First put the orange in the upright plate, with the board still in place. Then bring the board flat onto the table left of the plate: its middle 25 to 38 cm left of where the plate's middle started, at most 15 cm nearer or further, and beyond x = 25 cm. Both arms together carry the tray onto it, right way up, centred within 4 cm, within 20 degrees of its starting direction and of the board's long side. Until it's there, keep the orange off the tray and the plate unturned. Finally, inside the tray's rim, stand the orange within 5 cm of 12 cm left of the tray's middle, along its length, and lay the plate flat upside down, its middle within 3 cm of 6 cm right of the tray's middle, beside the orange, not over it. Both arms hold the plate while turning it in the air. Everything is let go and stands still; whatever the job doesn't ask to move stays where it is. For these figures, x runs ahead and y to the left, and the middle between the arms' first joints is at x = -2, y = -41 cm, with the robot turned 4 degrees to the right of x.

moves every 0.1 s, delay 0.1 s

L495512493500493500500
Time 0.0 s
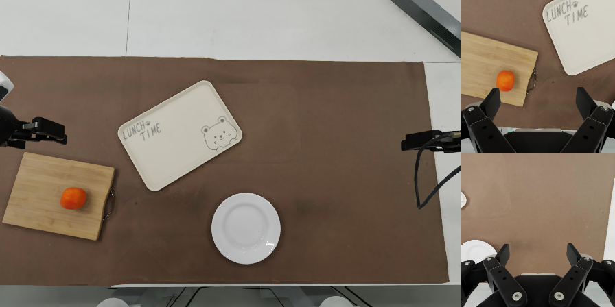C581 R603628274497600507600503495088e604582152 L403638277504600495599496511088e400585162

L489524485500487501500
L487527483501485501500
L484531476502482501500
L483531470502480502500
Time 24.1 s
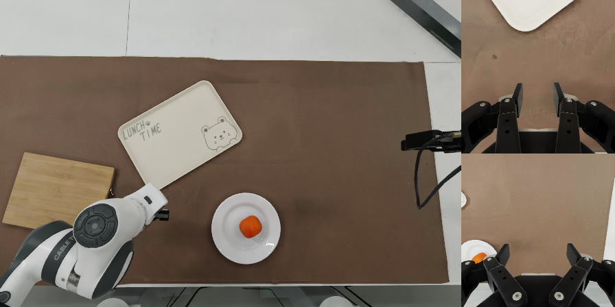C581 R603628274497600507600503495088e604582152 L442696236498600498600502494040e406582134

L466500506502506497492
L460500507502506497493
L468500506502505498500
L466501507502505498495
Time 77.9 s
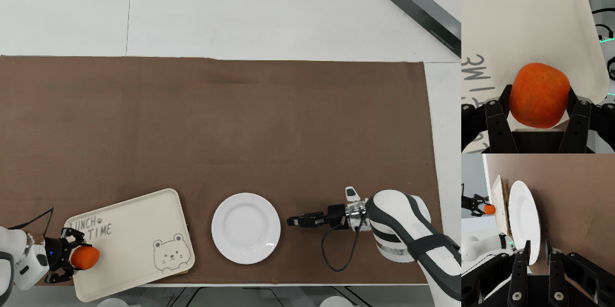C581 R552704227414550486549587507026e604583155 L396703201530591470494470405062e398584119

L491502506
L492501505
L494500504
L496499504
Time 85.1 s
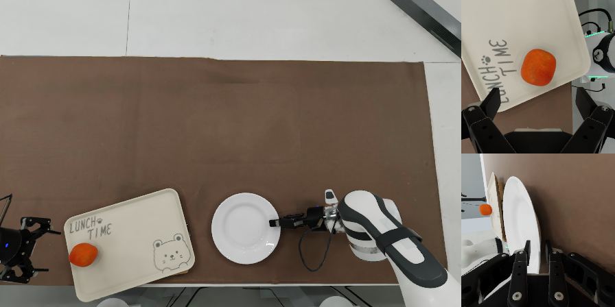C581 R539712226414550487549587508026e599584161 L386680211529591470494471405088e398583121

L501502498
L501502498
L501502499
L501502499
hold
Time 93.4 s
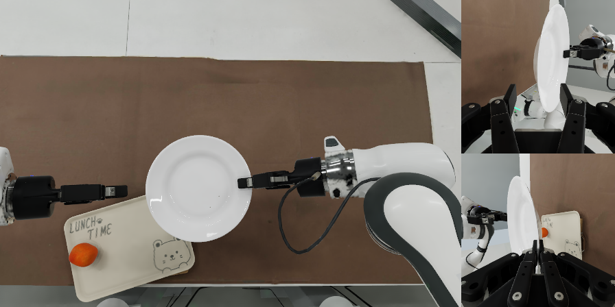C581 R508636255410543493543590503005e600582147 L453629251590543506543410503048e401582129

L525514504500500500493
L522514503501500500494
L515510502
L512508501501499500493
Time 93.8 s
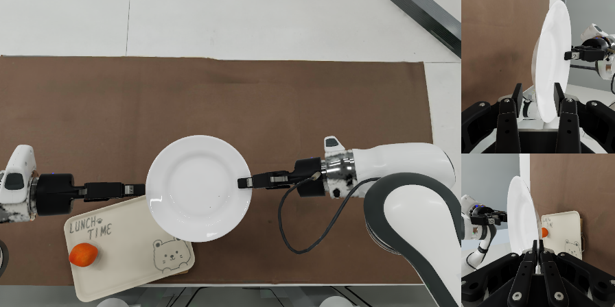C581 R508636255410543493543590503005e600582147 L460632252590543505542410504040e402582130

L510507501501499501493
L511507501501499501493
L511507501
L511507501
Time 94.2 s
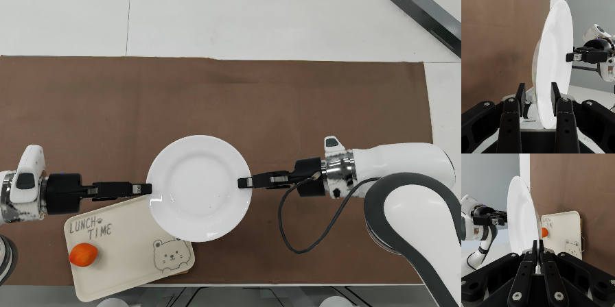C581 R508636255410543493543590503005e600582147 L462634252590543506543410504033e402582131

L511507501
L510507501
L507506501
L505504500
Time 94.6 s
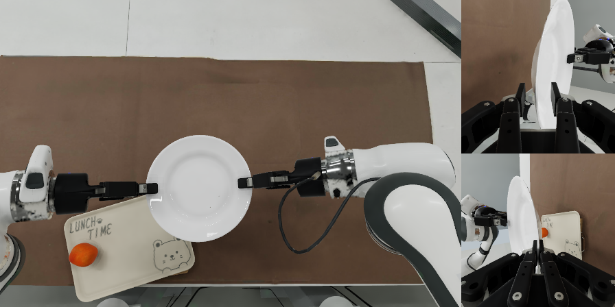C581 R508636255410543493543590503005e600582147 L465635252590543506543410504033e402582131

L503503500
L503503500
L503503500
L503503500
L502502500
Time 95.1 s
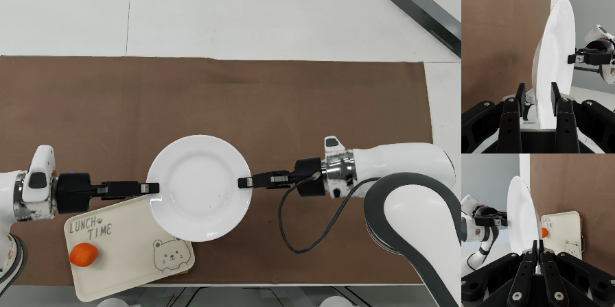C581 R508636255410544493543590503005e600582147 L465635253590543506543410504033e402582131

hold
hold
hold
hold
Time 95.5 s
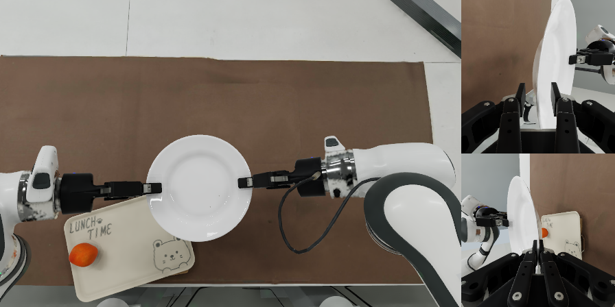C581 R508636255410544493543590503005e600582147 L466636253590543506543410504033e402582131

hold
hold
hold
hold
L500500499500501500467
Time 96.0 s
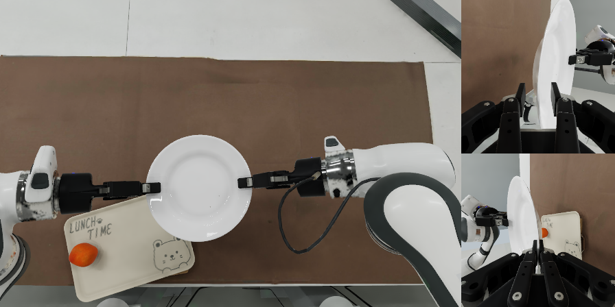C581 R508636255410544493543590503005e600582147 L465636253590543506543410504033e402582131

L500500499500500500467
L500500499500500500467
L500500499500500500483
hold
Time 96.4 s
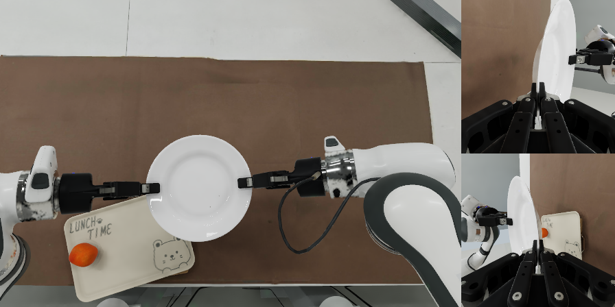C581 R508636255410544493543590503005e600582147 L465636253590543506543410503005e402582131

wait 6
R500500500492501500495 L500499499492500499496
R500499500483501499495 L500499498483500499496
R500499500475500499495 L500499498475500498496
R500500502472500499495 L500499501471501499496
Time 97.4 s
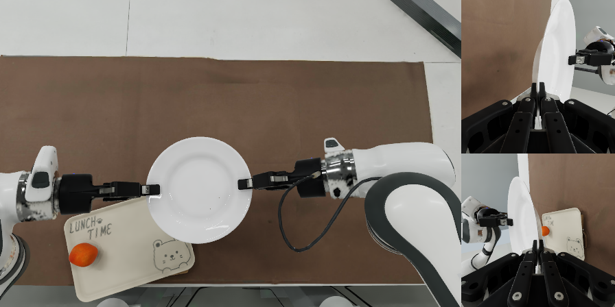C581 R509635253410543490544590492005e600582148 L466636251591542503541410513005e402582133

R499501507470499499495 L499499506470501500496
R498503510470499498494 L498500509469501500496
R497504512469498498494 L497501510469501500496
R497504512469498498494 L497501510469502501496
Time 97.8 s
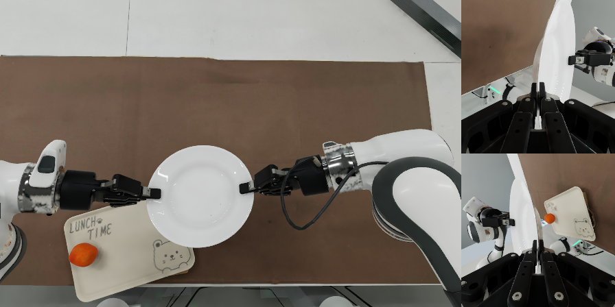C581 R509634251410539479544583466006e599583153 L466635249592538491538416539005e401581139

R497504511469498498494 L497500510469502501496
R497504511469498499494 L497499509469502501496
R497503510469498499494 L497499509469502501496
R497503510469498500494 L497498508469502501496
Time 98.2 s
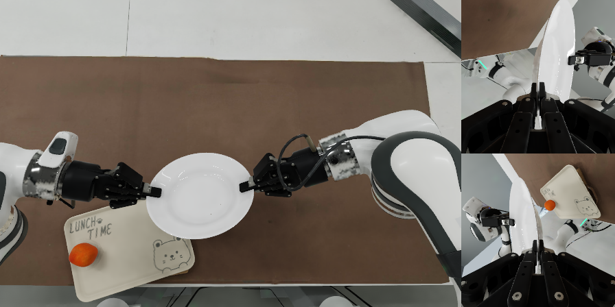C581 R509634251412534468547568444006e597584160 L466636249593531480537430562005e400582148

R497502510469498501494 L497498509469502501496
R497502511469499501495 L497498509469502500496
R497501511469499501495 L498497509469501500496
R498500512469499501495 L498497510469501499496
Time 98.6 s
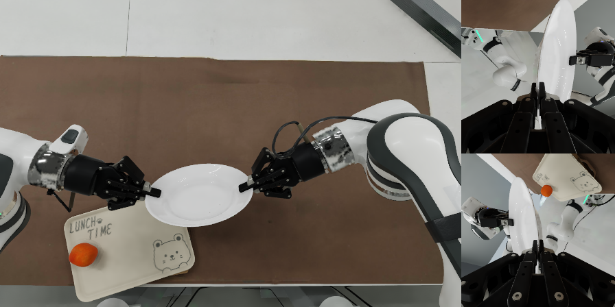C581 R509635251413525458548548427005e596587167 L466636249593524471538451579005e400583155

R499499512468500501495 L499496510469500499496
R499499512468500501495 L499496511469500499496
R499499512468500501495 L499496511469500499496
R499499513468500501495 L499496511469500499496
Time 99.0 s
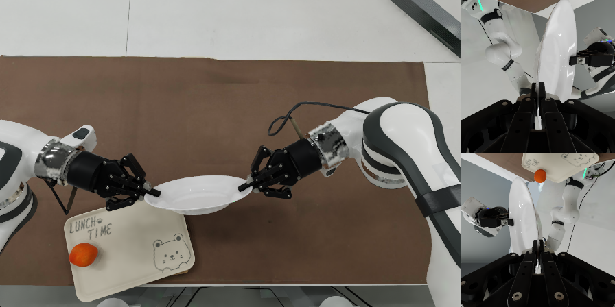C581 R509634251413513453549524416005e595589173 L466635248593513465537476590005e399585162

R499499513468500501495 L499497511469500499496
R499500513468500501495 L499497511469500498496
R499500513468500502495 L499497511469500498496
R499501513468500502495 L499498511469500499496
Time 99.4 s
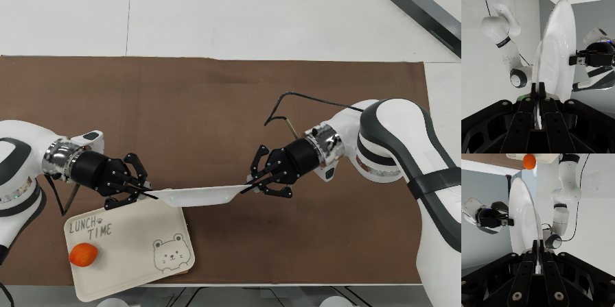C581 R509634251413501451549497413005e594591177 L466635249593500463537502593005e398586166

R499501512468501502495 L499498510468500499496
R500501510468501502495 L500499508468500499496
R500502508468501501495 L500499506468500498496
R500502507468501501495 L500500505468500498496
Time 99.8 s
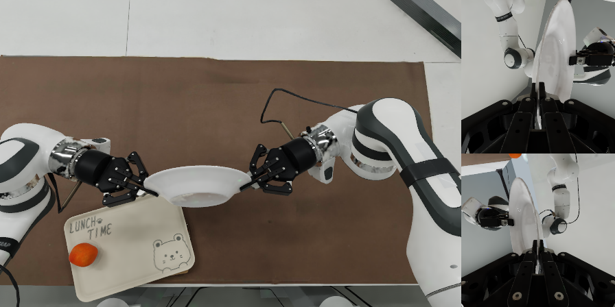C581 R508633252413488453549471418005e594593180 L465634250593488465537529588005e398588170

R500502507468501501495 L500500505468500498496
R500503507468502502495 L500500505468500499496
R500503507468502502495 L500500505468500499496
R501503507468502502495 L501500505469500499496
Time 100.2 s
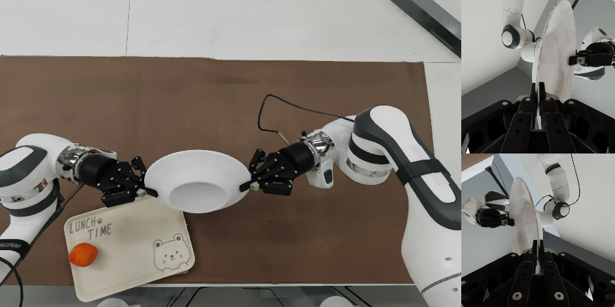C581 R508633253412476459548447430005e594593180 L465634250593476470538553576005e398588171

R501502507469502501495 L501500505469500499496
R501501506469502501495 L501499504469501498496
R501500505469502501495 L501498502468501498496
R501500503469502501495 L501497501469501499496
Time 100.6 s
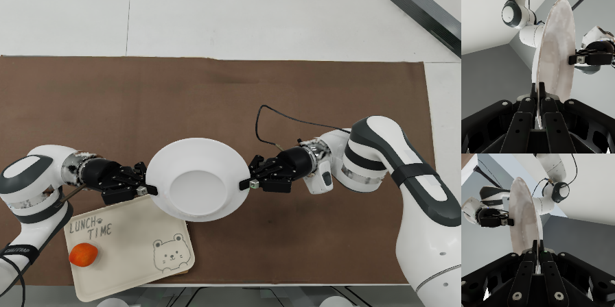C581 R508633254412466467547428449005e594593180 L465634252592467479539572557005e398588171

R502500502469502500495 L502497500469501499496
R502499501470503499495 L502496499469501499496
R502499501470503499495 L502495498469501500496
R503499500470503499495 L503495497469501500496
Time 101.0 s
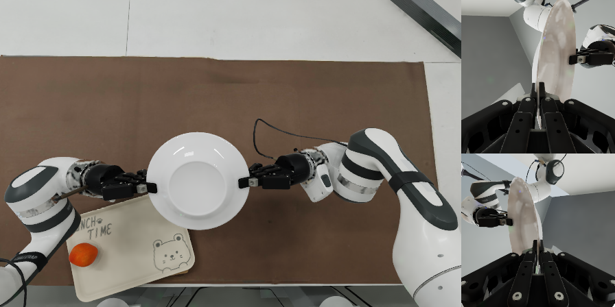C581 R508634255411459479546415473005e595592177 L465635253591459490541585534005e398587169

R503499500470503499495 L503495497469501500496
R503499500470502499495 L503495497469501500496
R503500500478502499495 L503496497477501501496
R503500499487502500495 L503496496486501501496
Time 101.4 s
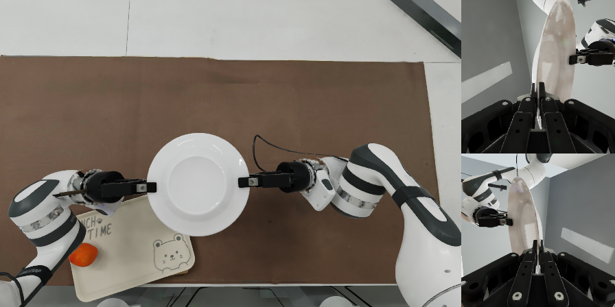C581 R508633255411456491544410498005e595589173 L465634253590457501543590509005e398586164

R503500500493502500495 L503496497492501502496
R503500502496502500495 L503496499495501502496
R503501503497502500495 L503497501496501502496
R503501503497502500495 L503497501496501502496
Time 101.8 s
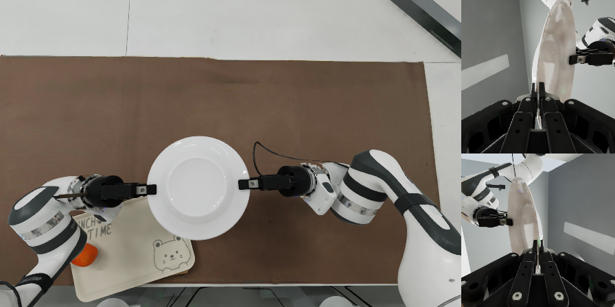C581 R508633254411456493544410501005e596588170 L465634252590457503543590505005e399585162

R502501503498502500495 L502497500497501502496
R501500502 L502497499
L501498499
R500501502
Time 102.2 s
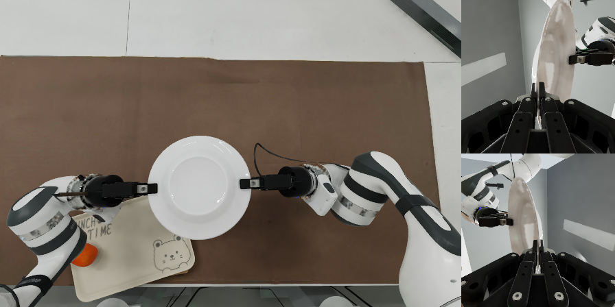C581 R508633255411455495545411503005e596588170 L465633253591458504542591503005e399584161

R500502502
R500502502
R500502502
R500502502
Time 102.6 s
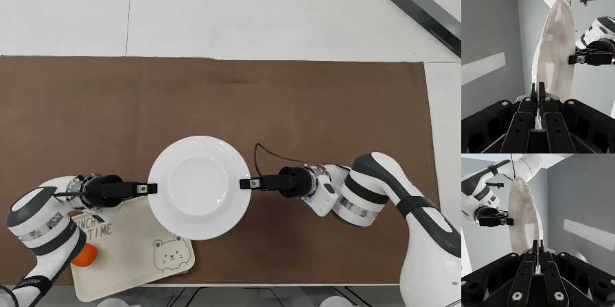C581 R508633255410456495544410503005e596588169 L465633253591459504541591502005e399584160

R500502502
R500501502
R500501502
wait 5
L500499498501500500529
L500499498501500500529
L500499498501500500529
R500498499 L499499499501500499517
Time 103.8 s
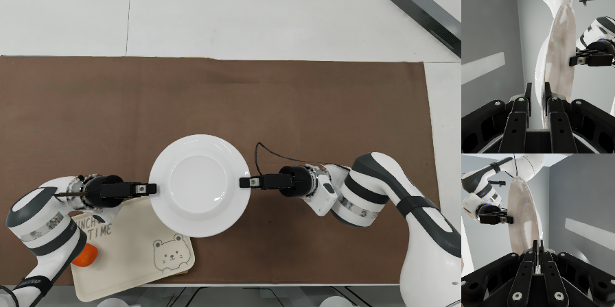C581 R508635256409458497542409501005e596588169 L466633252591459504541591502029e399584160

R501494496500498503495 L498499500501500499505
R501493495500497503495 L497500501
R501493495500497503495 L497501501
R501493495500498503495 L497501502
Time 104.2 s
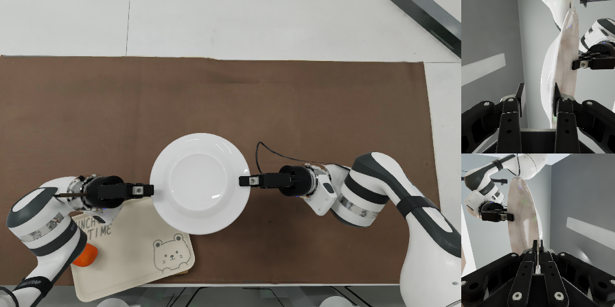C581 R508635256409458497542409501005e596588169 L466633252591458503542591502034e399584160

R501494496500498503495 L497502502
R501496498 L498503503
L498503502
L499503502
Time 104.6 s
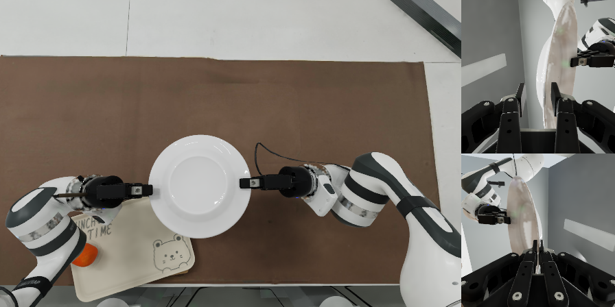C581 R508633255410456495544410501005e596588169 L465633252591458503542591503034e399584160

L486509501
L473515500
L474515499
L467514499499501502500
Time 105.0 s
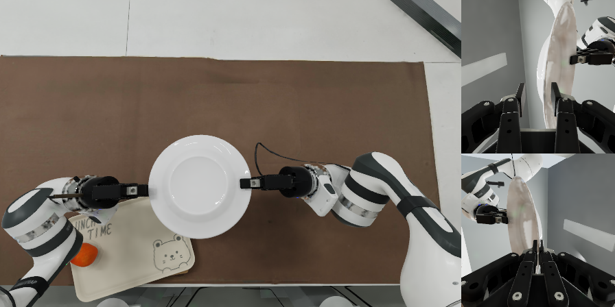C581 R508633255411456495544410501005e596588169 L460634252591458505542591503034e398584160

L464512499499501505500
L469509499500501505500
R489508493500499497495 L466501499499501507500
R478515485500499494495 L465495498499502510500
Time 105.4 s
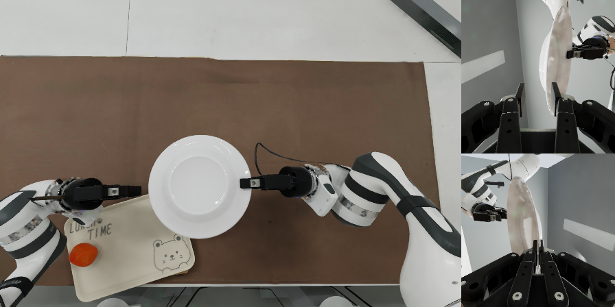C581 R508633255411456495544410502005e596588170 L450637252592461506539592504034e395584160

R467521477500499491495 L461489497499502513500
R470520478501499491495 L470488498498502511500
R469521474502500490495 L469486497498502512500
R469522471503500489495 L468487496497502513500
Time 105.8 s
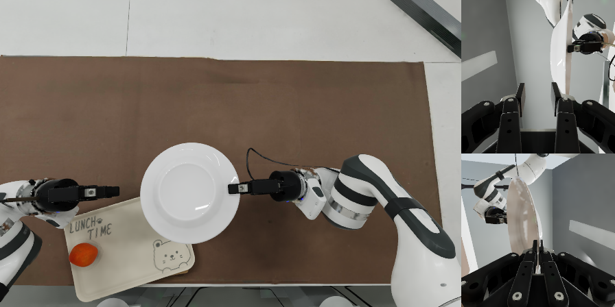C581 R500638251408460494540408505005e594588169 L439635251595469506531595504034e394584156

R467524468503501487495 L463487497497501514500
R475518472504501489495 L470490499497501512500
R475517470504501489495 L469490499497501512500
R475517469505501488495 L467490499497501513500
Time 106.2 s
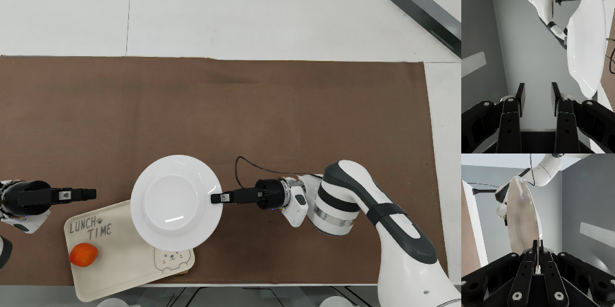C581 R491644245406468492532405506005e592587168 L428632250597478507521598504034e393583152

R471520466505501487495 L462489499497501514500
R478515470505501489495 L470490500497501512500
R477515469505501489495 L482493500497501508500
R477517470505501489495 L494496500497501505500
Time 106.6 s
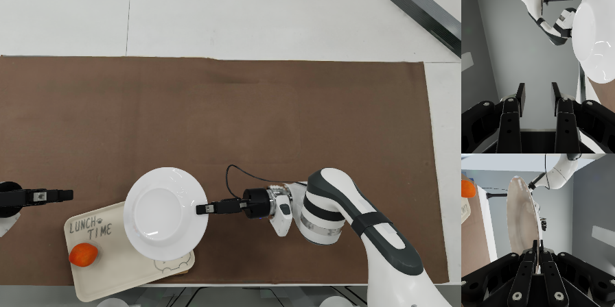C581 R482650238403477490523403505005e590587166 L418629249599488508512599503034e392582150

R473520468505502488495 L500499500497502503500
R480515473505502490495 L501500500497502503500
R479515471505501490495 L501500500497502503500
R478516471505501489495 L501499500498501503500
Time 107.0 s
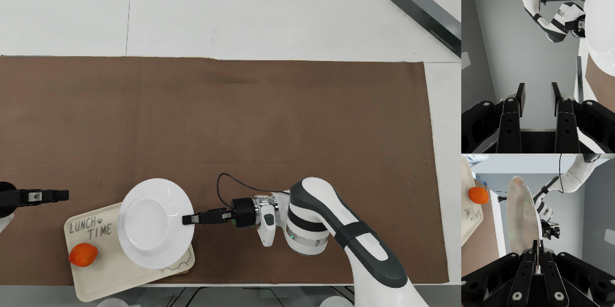C581 R473655232402485489515401505005e588587164 L418629249599489507511599502034e392582149

R475519469505501488495
R481514474505501490495
R480515474506501491495
R479518476506501490495
